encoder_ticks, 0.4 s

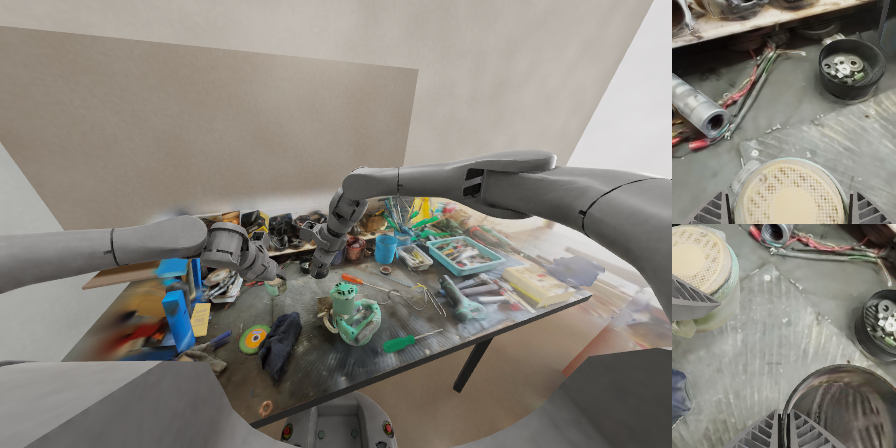R joints 7 -21 -98 -90 91 -59 -9, 326 92 149, 29 31 -90, 89 -42 14, 4. L joints 18 79 83 -132 -119 24 57, 310 236 141, 59 -3 -81, -4 -100 0, 73. Base. Camera -228 27 631, 89 -2 -45, -2 -100 1
2124,1810,934,1029,3087,1382,1943,4,2254,2950,2997,549,698,2317,2693,73,0,0,2048

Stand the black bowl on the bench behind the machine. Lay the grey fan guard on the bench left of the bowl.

2096,1857,908,1049,3033,1418,1976,0,2240,2890,3108,588,694,2175,2765,69,0,0,2048
